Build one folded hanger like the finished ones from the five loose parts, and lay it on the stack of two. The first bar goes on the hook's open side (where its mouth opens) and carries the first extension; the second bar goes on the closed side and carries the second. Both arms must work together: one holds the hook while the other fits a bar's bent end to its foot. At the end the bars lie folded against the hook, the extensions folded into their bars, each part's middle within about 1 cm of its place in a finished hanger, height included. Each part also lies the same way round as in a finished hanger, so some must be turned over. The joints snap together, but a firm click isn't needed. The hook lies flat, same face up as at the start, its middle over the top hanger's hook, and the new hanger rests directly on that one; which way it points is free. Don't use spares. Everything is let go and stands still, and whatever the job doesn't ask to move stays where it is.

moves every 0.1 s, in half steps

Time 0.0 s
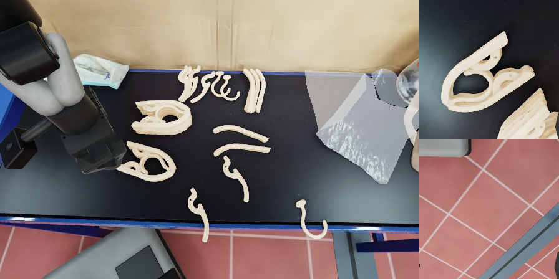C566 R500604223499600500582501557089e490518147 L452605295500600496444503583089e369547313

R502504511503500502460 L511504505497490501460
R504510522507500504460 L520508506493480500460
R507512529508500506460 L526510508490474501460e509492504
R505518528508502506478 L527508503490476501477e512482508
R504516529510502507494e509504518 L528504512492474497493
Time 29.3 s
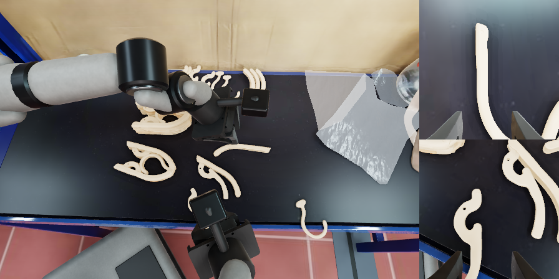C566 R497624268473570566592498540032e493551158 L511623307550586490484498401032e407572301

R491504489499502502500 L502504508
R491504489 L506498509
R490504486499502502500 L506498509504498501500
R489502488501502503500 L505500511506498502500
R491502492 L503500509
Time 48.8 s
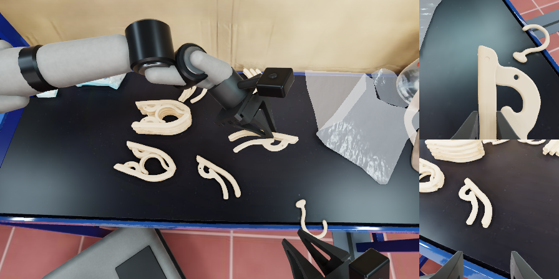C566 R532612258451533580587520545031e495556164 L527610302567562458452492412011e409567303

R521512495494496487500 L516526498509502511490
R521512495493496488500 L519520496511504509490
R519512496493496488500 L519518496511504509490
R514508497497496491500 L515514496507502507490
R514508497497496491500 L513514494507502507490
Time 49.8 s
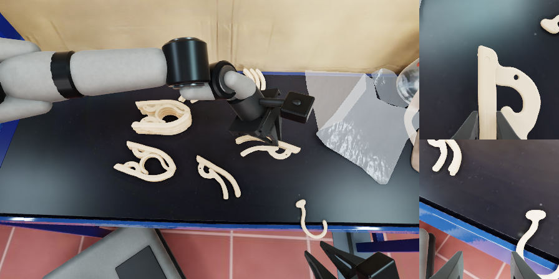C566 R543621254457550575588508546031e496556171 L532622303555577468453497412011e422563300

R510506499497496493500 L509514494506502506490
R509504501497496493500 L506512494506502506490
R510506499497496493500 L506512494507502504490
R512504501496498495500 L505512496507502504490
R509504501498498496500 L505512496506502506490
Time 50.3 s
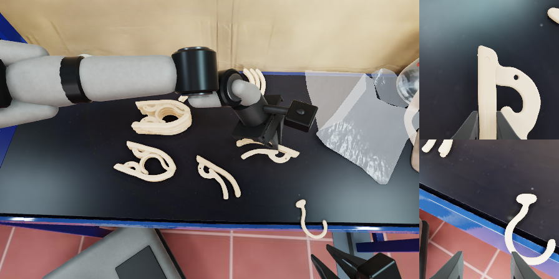C566 R546623253459555573588504547031e497557174 L532626303551581470453498412011e425562298

R508502503498496496500 L507510497506502506490
R507502500498496496500 L508506496505502503490
R505502503498498496500 L506506494503504502490
R505500503499498494500 L503508495505502503490
R506502502 L502508497505502503490
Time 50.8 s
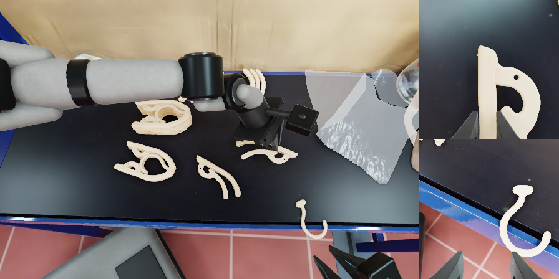C566 R548625252460557571588502548031e497557176 L533628303548583473453499412011e427561297

R509500501498498496500 L506504494
R509502501 L507506497503502502490
R505500503498498496500 L504506498505502503490
R505500503 L506504494505504503490
R506502502498498496500 L507504493503504502490
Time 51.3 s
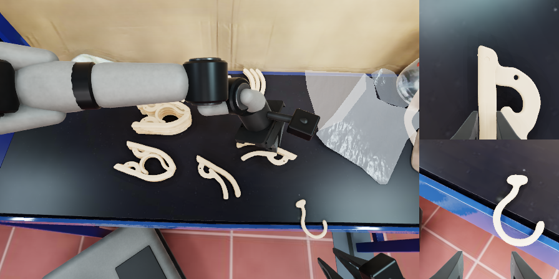C566 R550626251461560570588501548031e497557178 L533631303546585475453499412011e429561295

R508502503499498494500 L506506494503502502490
R505500503 L503506495503502502490
R506500502499498497500 L505504496505504503490
R503500502 L505502496
R499496504 L506498494
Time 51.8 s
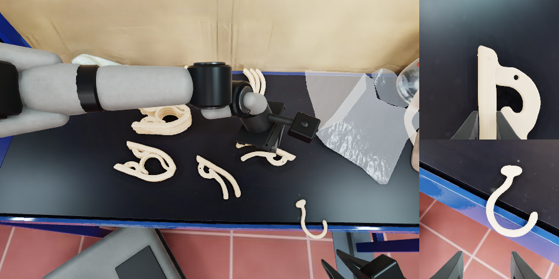C566 R551627251463561570588499548031e497557180 L533632303544587477453500412011e431560294

R498494506 L504498493
R499494504 L504498493
R498496503 L503498495
R498496503 L503498495
L503498495
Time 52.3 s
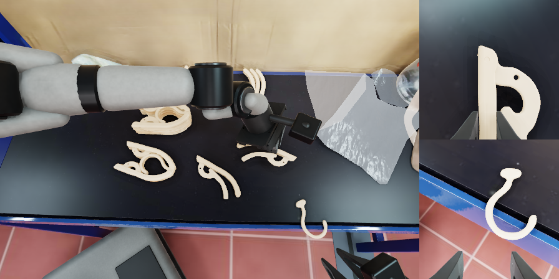C566 R552627251462561570588499548031e498557180 L533632303543587477452500412011e431560294

L502498497
hold
hold
hold
R486506524
R474510545
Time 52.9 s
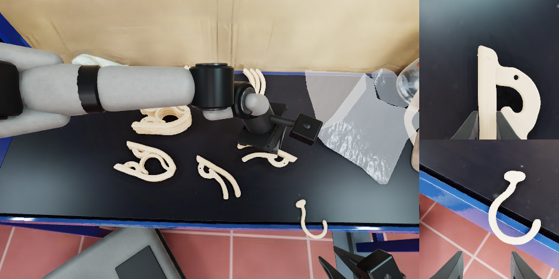C566 R550627253461562569587500549031e497557181 L533632303543587476452500413011e431560294

R478508550
R484510542503500499500
R489518531
R491518528
R497512519
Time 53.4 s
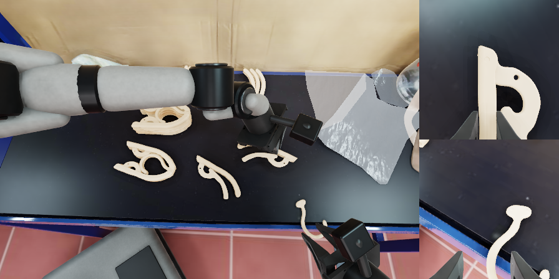C566 R545630262460561568586499551031e497559186 L533632303543587476451501413011e431560294

R501514510
R502518504
R501520503
R497518505
R496516507
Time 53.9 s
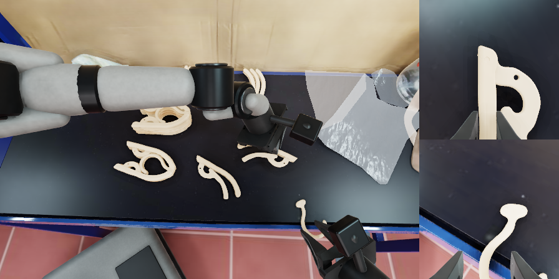C566 R546633264462562569587499550031e496560189 L533632303543587476451501413011e431560294

R494516506
R493516503
R493514500500500500500
R494508498
R498506499
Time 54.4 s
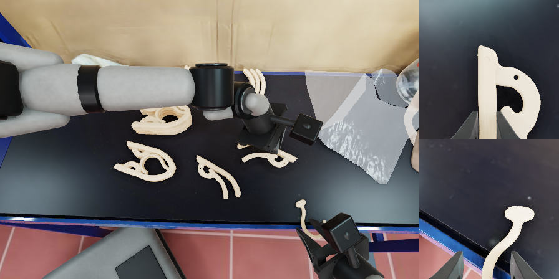C566 R544635265461562568586499550031e495561191 L533632303543587476451501413011e431560294

hold
hold
hold
hold
hold
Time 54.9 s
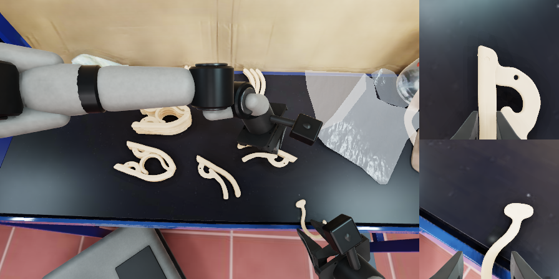C566 R545635264461562568586499550031e495562191 L533632303543587476451501413011e431560294

hold
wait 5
R503502499
R504506498
R498508499499498502484
R492510502499498504484
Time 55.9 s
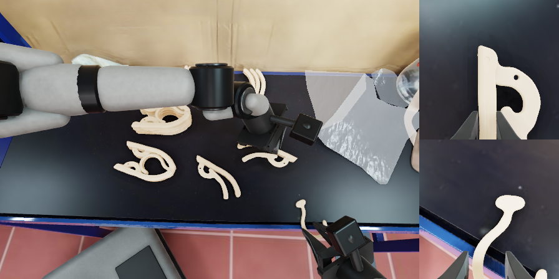C566 R547636264463562570587498548018e495562193 L533632303543587476451501413011e431560294

R491508503501498503492
R491504499
R495502497499496502487
R499500497497498501486
R499498497499498502491
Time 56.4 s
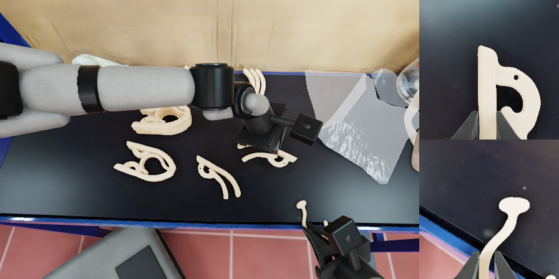C566 R545637264462561569587498550010e494563193 L533632303543587476451501413011e431560294

R496500499500498500491
R502498497500500500491
R498490499
R504476498
R511466495
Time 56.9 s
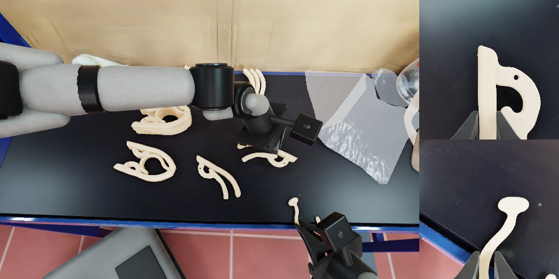C566 R542635265459560569586500551010e495561191 L533632303543587476451501413011e431560294

R520462492
R508462498501506496492
R494468506499510497492
R489474502499510497492
R495476497499512497492
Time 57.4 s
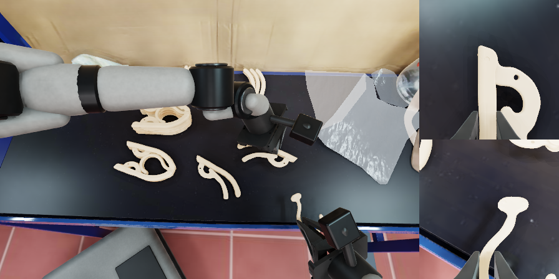C566 R541628266464561571589499546009e497555180 L533632303543587476451501413011e431560294

R489480502499510497492
R479486505498508499492
R476490508500506500492e497498469
R477492509500506500492e496498473
R476494508500508500492
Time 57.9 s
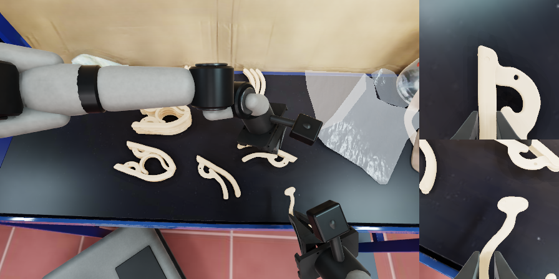C566 R536625268469561573592499540009e497553173 L533632303543587476451501413011e431560294

R472498505500508500492
R477496506
R478496507500506500492
R474500507499506502492
R469500510500504500492
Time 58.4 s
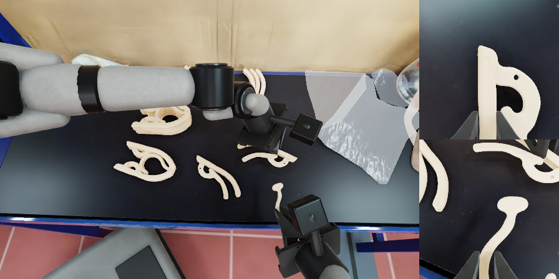C566 R530624271472561574593498536009e497552169 L533632303543587476451501413011e431560294

R473498511500506500492
R472500510500506500492
R470500509500506500492
R470500509
R470502509499506502492
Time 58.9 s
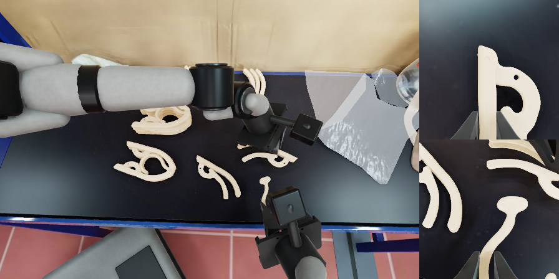C566 R523623274476561576595498532009e496551168 L533632303543587476451501413011e431560294

R472504510499506502492
R469504510501506503492
R469504510499506502492
R468504512500506500492
R468504512
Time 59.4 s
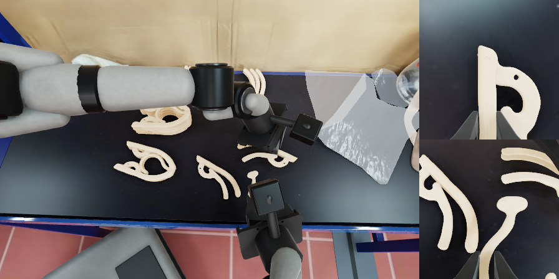C566 R517624277480561577596498527009e496552167 L533632303543587476451501413011e431560294

R469504513501506503492
R467504514499506502492
R468502512
R467502517501504503492
R471504519501506503492
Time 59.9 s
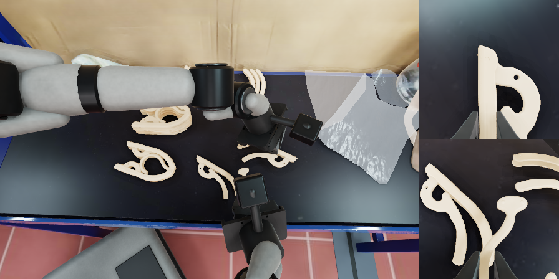C566 R512625279484561577598498522009e495553168 L533632303543587476451501413011e431560294

R464506522501506503492
R462504520502506501492
R462504520502506501492
R465504520501506503492
R469502518
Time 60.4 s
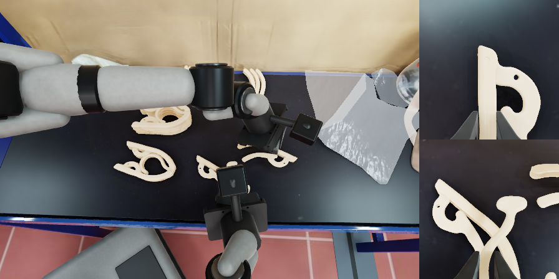C566 R506626283488561578599498517009e494556169 L533632303543587476451501413011e431560294

R472502520501504503492
R474504521502506501492
R468506522502508501492
R468506519501506503492
R472504520501506503492
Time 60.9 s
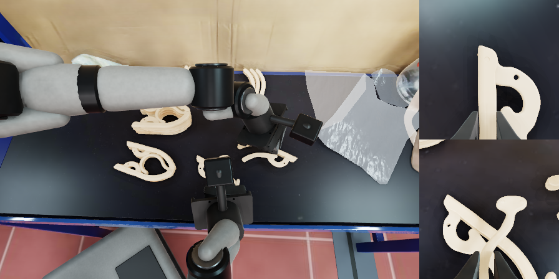C566 R502628287493561579599498511009e493560172 L533632303543587476451501413011e431560294

R479502517
R479502517501504503492
R483504515499506502492
R486504514499506502492
R486504514501506503492
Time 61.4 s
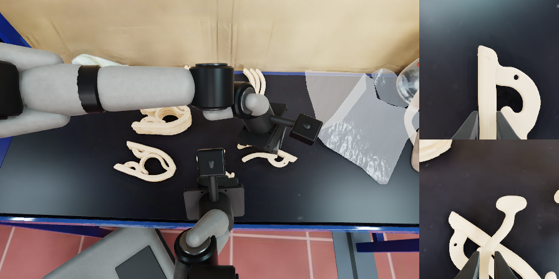C566 R499628291496561579600498506009e492562175 L533632303543587476451501413011e431560294

R488504514502506501492
R491506511
R494506508499504502492
R496506507497506501492
R494504506
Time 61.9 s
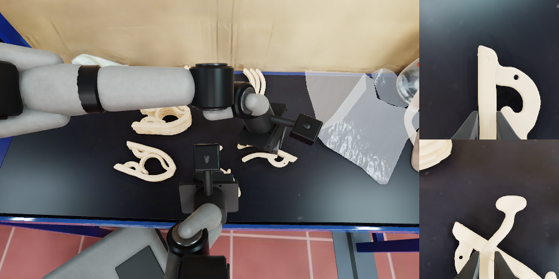C566 R497629293499561580600499503009e491565177 L533632303543587476451501413011e431560294

R496502507 L497500501
R500504507500504500492 L493500500
R501504510500506500492e489520505 L491500499
R501504510500508500492e488522504 L489502502
R498502511502506501492 L484506506
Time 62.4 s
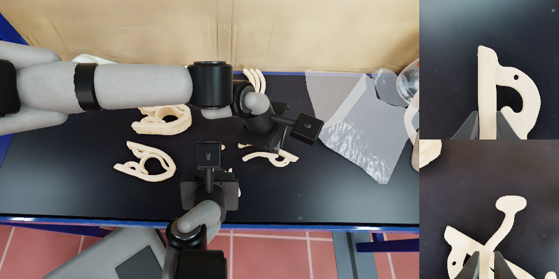C566 R498630295502561579600499499009e490567178 L533630302544587476450502413011e430560295

R491498513502504501492 L483508503
R501496513500506500492 L484508502
R502498511500506500492 L486506503
R501500506 L492504502
L494506501
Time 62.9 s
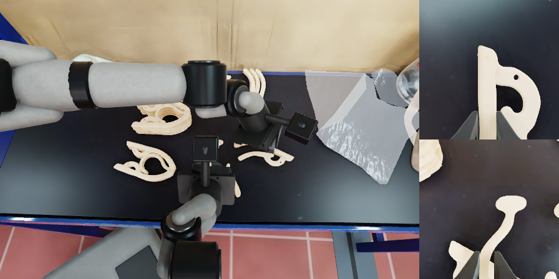C566 R497629297504560580600499496009e489569180 L531631303544587476450501413011e428561296

L494504501
L496504499
L497504501
L497506501
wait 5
L497498501500498500490
